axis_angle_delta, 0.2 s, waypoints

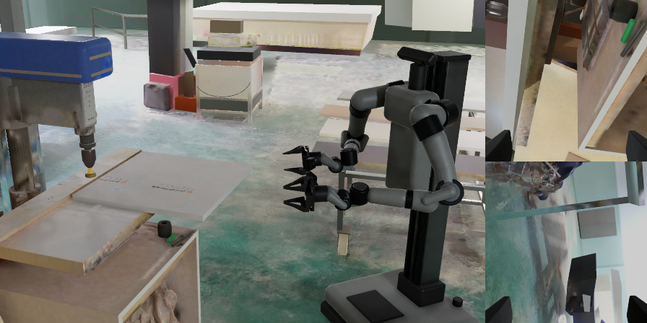R 446 -208 -34, 90 -42 -11, 2 -19 98, 60. L 581 71 -40, 92 -40 -5, -13 -18 -98, 59. Base. Camera 1381 1637 718, -35 -87 -34, -93 38 0

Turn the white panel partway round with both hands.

right position: -1.1 0.6 2.3; rotation: -0.93 -0.27 0.24 5.7; gripper: 6.0
left position: -0.1 -1.8 2.1; rotation: 0.60 -0.51 -0.62 7.7; gripper: 6.0
base: 0.0 0.0 0.0
